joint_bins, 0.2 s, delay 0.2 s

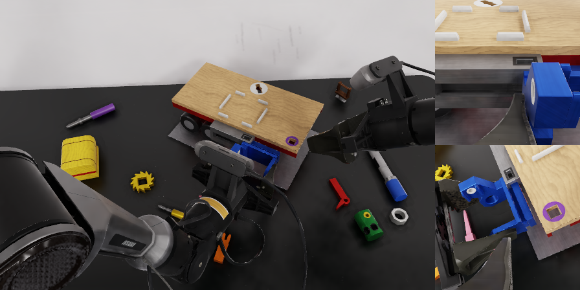R joints 3 93 -52 70 43 -79, 368 -145 139, 41 63 -66, 61 -72 -32, 80. L joints -50 123 -48 -20 -57 9, 373 -29 63, 82 -50 -26, -52 -85 0, 66. Camera 14 19 567, 62 2 -78, -1 -100 -3

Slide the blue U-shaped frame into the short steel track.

128 128 128 128 128 128 207 131 127 129 132 128 126 78
